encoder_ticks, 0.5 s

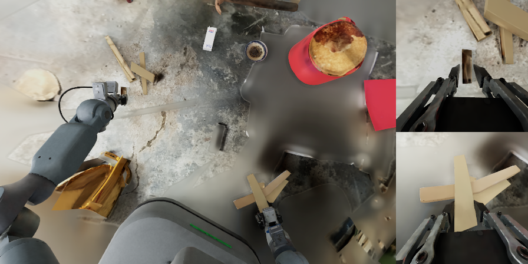R joints -69 36 -34 103 30 -27 18, 198 -175 40, 34 22 -91, 73 -67 11, 45. L joints 77 -43 -20 -68 -72 27 -15, 324 578 20, 35 19 -92, 48 -88 0, 32. Camera 295 184 1011, 5 2 -100, 47 -88 0
1259,2453,1665,3222,2391,1745,2249,45,2930,1563,1818,1276,1234,2360,1880,32

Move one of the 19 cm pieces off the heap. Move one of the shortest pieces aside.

1255,2443,1669,3247,2397,1733,2258,0,2942,1573,1805,1253,1219,2373,1864,36
